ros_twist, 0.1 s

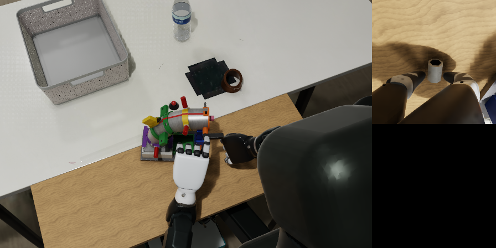R 388 -138 7, 23 -6 -97, 21 98 -1, 24, tips -21 53 216, -14 93 210, -21 60 145, -42 70 137, -64 81 133. L 405 -45 172, 62 -78 1, 3 3 100, 11, tips 25 102 182, 18 136 181, 26 99 132, 45 106 120, 66 117 112. Camera -4 184 1107, 44 -18 -88, -38 -93 0

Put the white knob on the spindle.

right_twist: {linear: {x: 0.000, y: 0.000, z: 0.000}, angular: {x: 0.00, y: 0.00, z: 0.00}}
right_gripper: {position: 0.029}
right_thumb: {thumb_x: 0.000, thumb_y: 0.000, thumb_z: 0.000}
right_index: {index_x: 0.000, index_y: 0.000, index_z: 0.000}
right_middle: {middle_x: 0.000, middle_y: 0.000, middle_z: 0.000}
right_ring: {ring_x: 0.000, ring_y: 0.000, ring_z: 0.000}
right_little: {little_x: 0.000, little_y: 0.000, little_z: 0.000}
left_twist: {linear: {x: 0.000, y: 0.000, z: 0.000}, angular: {x: 0.00, y: 0.00, z: 0.00}}
left_gripper: {position: 0.000}
left_thumb: {thumb_x: 0.000, thumb_y: 0.000, thumb_z: 0.000}
left_index: {index_x: 0.000, index_y: 0.000, index_z: 0.000}
left_middle: {middle_x: 0.000, middle_y: 0.000, middle_z: 0.000}
left_ring: {ring_x: 0.000, ring_y: 0.000, ring_z: 0.000}
left_little: {little_x: 0.000, little_y: 0.000, little_z: 0.000}
